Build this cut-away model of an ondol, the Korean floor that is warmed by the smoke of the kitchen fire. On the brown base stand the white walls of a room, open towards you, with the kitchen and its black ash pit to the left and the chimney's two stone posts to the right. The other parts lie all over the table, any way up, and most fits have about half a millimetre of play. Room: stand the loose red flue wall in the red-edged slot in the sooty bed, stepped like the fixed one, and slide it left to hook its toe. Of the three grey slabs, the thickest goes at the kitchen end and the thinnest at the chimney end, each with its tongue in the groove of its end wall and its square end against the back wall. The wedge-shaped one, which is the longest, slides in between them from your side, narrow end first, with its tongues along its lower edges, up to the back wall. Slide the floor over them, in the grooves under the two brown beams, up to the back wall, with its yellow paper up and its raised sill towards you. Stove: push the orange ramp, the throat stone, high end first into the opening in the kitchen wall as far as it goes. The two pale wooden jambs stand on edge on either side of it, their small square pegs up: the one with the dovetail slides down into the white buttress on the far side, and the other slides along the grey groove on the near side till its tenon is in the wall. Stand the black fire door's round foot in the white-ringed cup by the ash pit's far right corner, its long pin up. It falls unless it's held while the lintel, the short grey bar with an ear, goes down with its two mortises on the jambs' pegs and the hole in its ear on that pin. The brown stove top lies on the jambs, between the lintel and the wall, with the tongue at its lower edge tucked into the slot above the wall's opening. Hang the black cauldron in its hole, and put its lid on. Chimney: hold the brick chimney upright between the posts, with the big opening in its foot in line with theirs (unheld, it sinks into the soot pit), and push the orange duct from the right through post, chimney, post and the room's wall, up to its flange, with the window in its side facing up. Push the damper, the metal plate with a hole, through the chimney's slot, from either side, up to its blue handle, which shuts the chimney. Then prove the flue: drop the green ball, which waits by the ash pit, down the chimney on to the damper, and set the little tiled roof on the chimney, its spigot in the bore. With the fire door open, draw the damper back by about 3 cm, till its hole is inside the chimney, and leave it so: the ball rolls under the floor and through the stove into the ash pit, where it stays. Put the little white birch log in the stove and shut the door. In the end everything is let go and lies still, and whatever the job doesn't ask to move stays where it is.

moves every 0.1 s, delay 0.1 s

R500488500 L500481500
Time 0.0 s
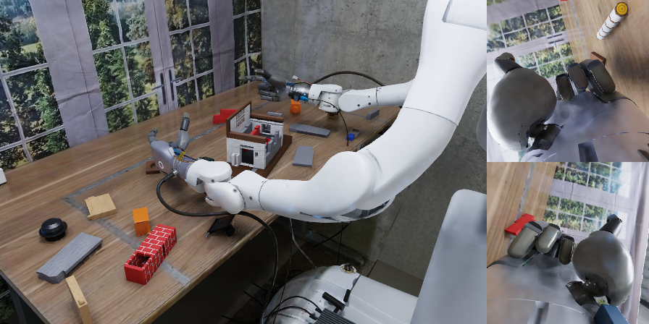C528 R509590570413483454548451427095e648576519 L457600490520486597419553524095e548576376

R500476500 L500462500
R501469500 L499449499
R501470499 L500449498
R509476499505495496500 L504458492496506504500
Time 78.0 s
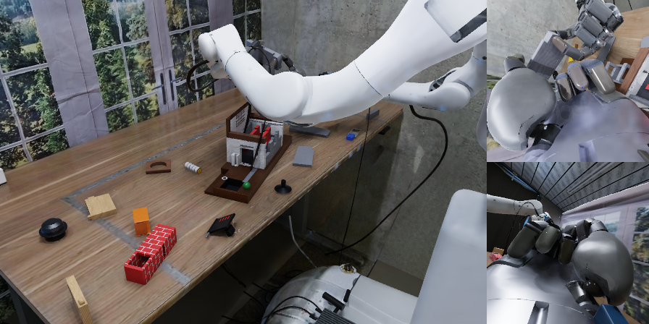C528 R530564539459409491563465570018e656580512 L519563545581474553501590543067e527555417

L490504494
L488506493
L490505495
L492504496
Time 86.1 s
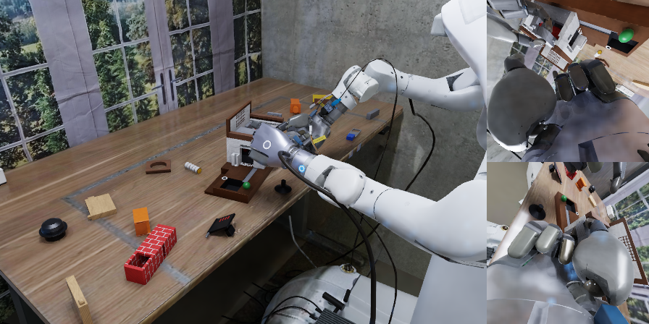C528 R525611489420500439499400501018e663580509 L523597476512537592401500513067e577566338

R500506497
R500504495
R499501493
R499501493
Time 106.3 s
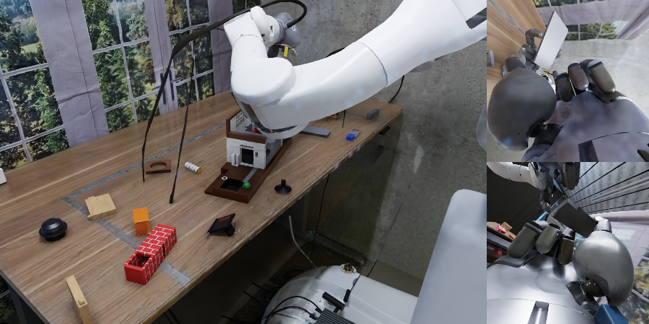C528 R521564550472415455562448559050e636559538 L528561534461552576560452564066e516546390

L507506509
L504506511500499501500
L504506510
L502504508
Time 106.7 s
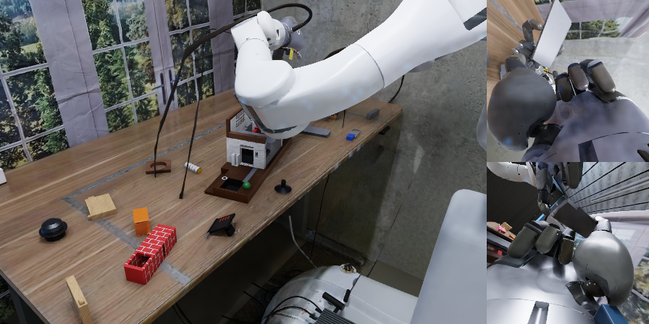C528 R521564550472415455562448559050e636559538 L530564537461552576561453564066e516547393

L498504507
L497504506501500501500
L499502504
L499502504
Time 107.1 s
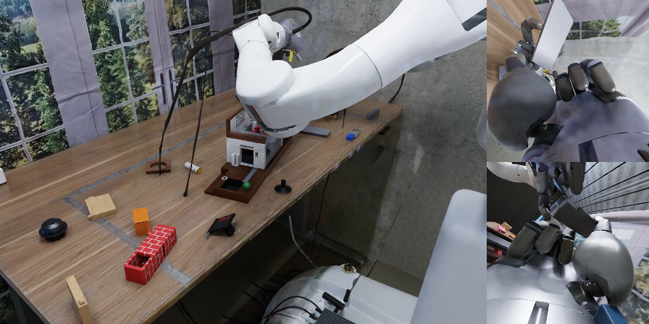C528 R521564550472415455562448559050e636559538 L530565540460551576561453564066e517548396

L498502505
L497502505
L498501503500500500464
L499500501500500500464
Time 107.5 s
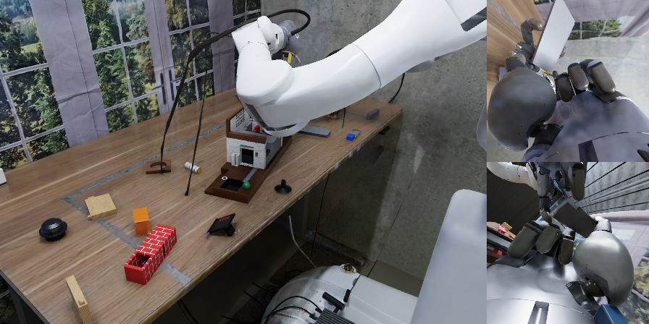C528 R521564550472415455562448559050e636559538 L529566541460551576561453564043e517548397

L499499500500500500488
L500499500500500500488
L500499500500500500488
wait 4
R500500499500500500524
R500500499500500500524
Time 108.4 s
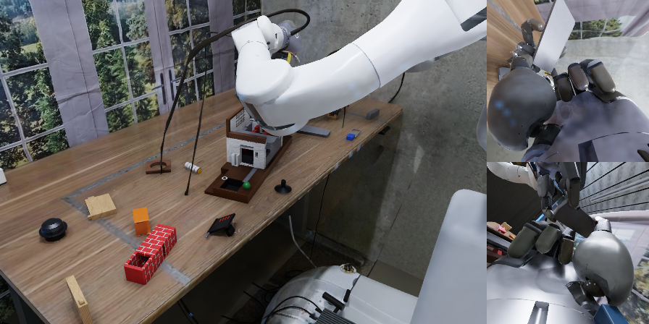C528 R521564550472415455562448559055e636559538 L529566541460551576561453564043e517548397

R500500500499500500512
R500502501
R500502501
R501501502
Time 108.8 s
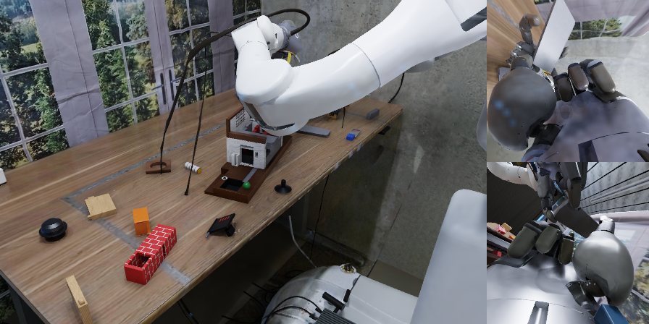C528 R521564550472415455562448559067e635559538 L529566541460551576561453564043e517548397

R501501502
R501501502
R501501502
R501501502
R501501502
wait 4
R501503501
R501506503
R502510504
R501510504
